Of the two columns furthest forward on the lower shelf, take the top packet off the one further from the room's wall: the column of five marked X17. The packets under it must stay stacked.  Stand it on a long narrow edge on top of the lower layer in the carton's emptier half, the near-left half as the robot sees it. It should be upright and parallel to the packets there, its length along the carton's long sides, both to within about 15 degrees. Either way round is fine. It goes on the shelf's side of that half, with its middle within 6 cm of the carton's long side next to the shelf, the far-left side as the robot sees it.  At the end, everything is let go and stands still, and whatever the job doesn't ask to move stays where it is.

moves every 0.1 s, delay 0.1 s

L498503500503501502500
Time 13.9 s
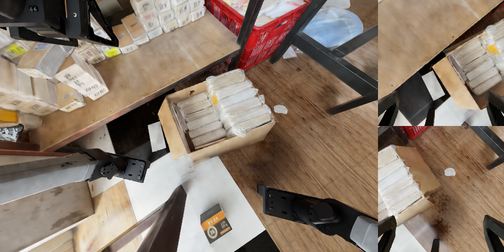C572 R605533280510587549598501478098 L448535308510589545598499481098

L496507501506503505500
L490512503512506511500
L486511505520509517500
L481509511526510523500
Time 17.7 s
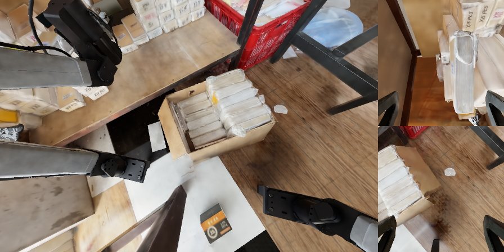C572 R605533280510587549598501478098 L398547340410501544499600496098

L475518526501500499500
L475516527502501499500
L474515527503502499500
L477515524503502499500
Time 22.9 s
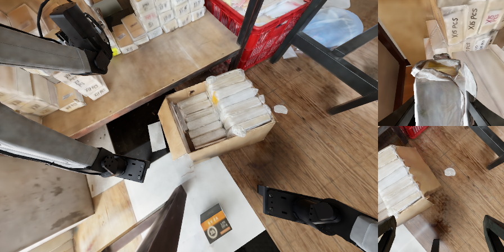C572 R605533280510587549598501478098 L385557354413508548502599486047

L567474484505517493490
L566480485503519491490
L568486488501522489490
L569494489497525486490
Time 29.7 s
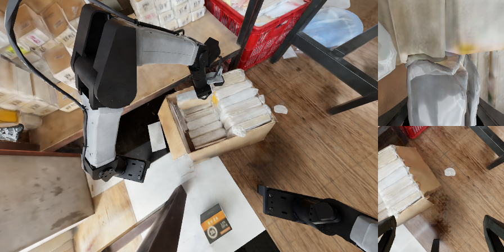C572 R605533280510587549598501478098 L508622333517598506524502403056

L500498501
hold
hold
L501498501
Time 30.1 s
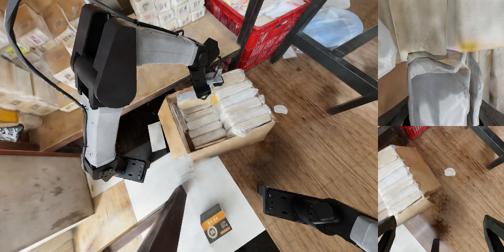C572 R605533280510587549598501478098 L508622333517598506524502403056

L501498501
L501498501
L501498501
L501498501
L501498501
L501498501
L501498501
L501498501
L501498501
L501498501
L501498501
L501498501
L500488500
L500478500
L499465500501500499508
L497454499500500500508
L494449496499500501516
L491449494498500502512
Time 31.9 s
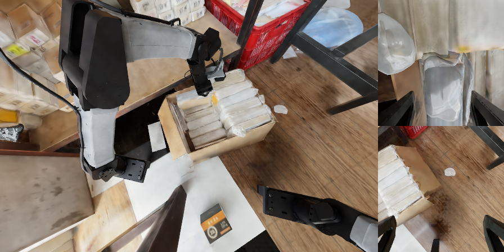C572 R605533280510587549598501478098 L509613335519598509524504403065

L488461491497500503512
L487472490496500503506
L487486490496500504500
L489495492496500504500
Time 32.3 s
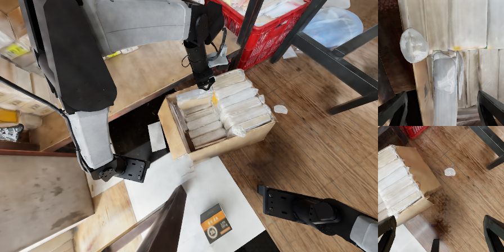C572 R605533280510587549598501478098 L509600334520597510524505403079

L492498495497500503500
L493498496497500502500
L494497497
L494497497
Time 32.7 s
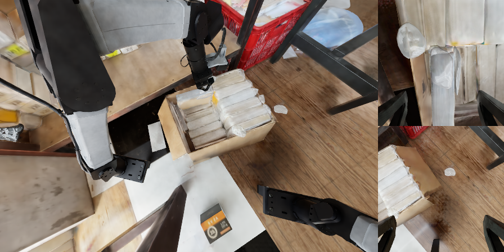C572 R605533280510587549598501478098 L507600333519598508524504403079

L496497498
L498498498
hold
hold
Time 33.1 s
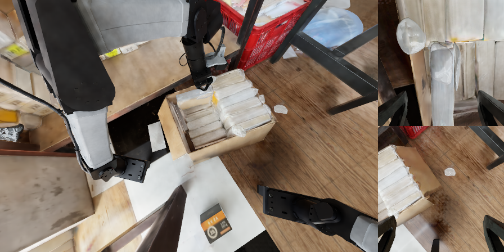C572 R605533280510587549598501478098 L506599333517598507524503403079

hold
hold
hold
hold
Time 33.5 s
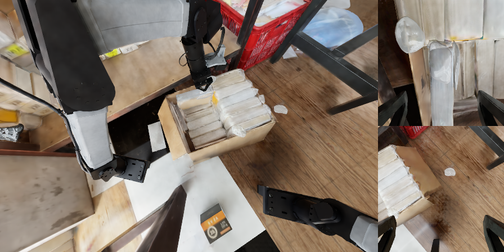C572 R605533280510587549598501478098 L506599333517598507524502403079

hold
hold
hold
hold
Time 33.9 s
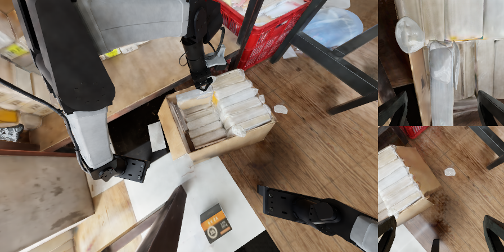C572 R605533280510587549598501478098 L506599333517598507524502403079

hold
hold
hold
hold
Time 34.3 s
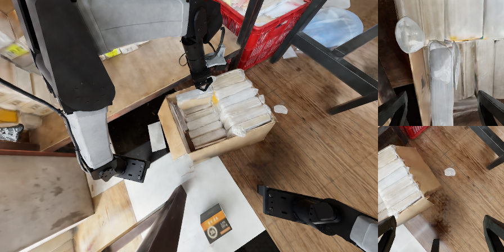C572 R605533280510587549598501478098 L506599333517598507524502403079

hold
hold
hold
hold
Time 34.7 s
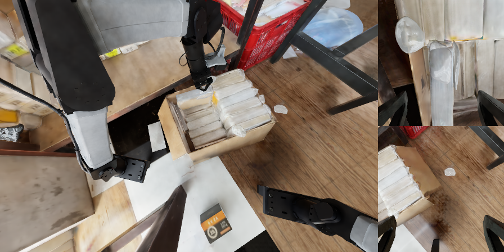C572 R605533280510587549598501478098 L506599333517598507524502403079

done
